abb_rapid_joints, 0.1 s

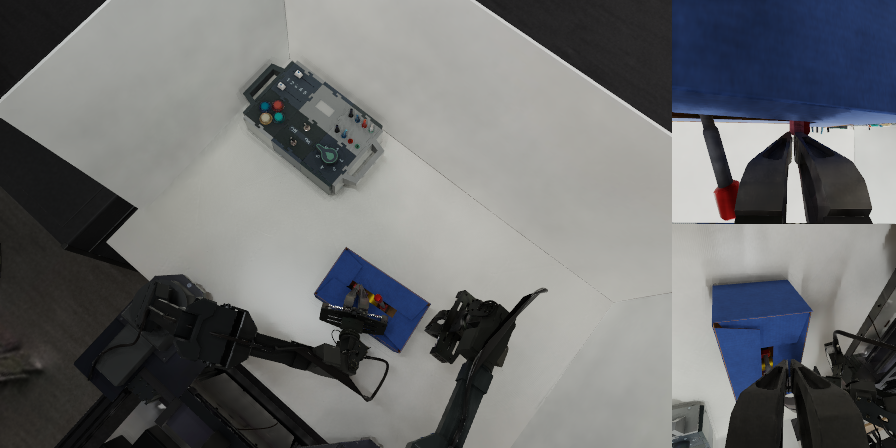R joints 5 13 6 16 88 88, 341 -195 215, -33 26 -91, -94 -14 30, 0. L joints -68 31 11 61 70 52, 320 -24 135, 74 36 -56, -43 90 2, 0. Camera 205 -39 1269, 17 13 -98, 64 -77 1
T_ROB_R: MoveAbsJ [5.2,13.4,6.1,16.2,88.1,88.0], vmax, fine, tool0;
T_ROB_R: g_MoveTo 0.0;
T_ROB_L: MoveAbsJ [-67.9,31.0,11.2,61.4,70.4,51.7], vmax, fine, tool0;
T_ROB_L: g_MoveTo 0.0;

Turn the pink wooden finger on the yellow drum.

T_ROB_L: MoveAbsJ [-67.6,30.4,13.2,61.9,69.7,49.8], vmax, fine, tool0;
